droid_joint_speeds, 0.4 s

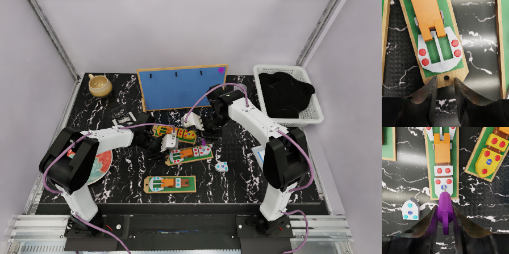R joints 26 106 87 -63 -28 -72, 308 -100 122, -8 49 -87, 98 18 1, 17. L joints -27 104 56 -21 40 58, 276 64 25, -5 -70 -71, -100 7 0, 22. Camera -124 -21 889, 54 -2 -84, 0 -100 2

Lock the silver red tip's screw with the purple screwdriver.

[0.00, 0.03, 0.00, -0.01, 0.01, 0.01, 0.99, 0.00, 0.00, 0.00, 0.00, 0.00, 0.00, 0.73]
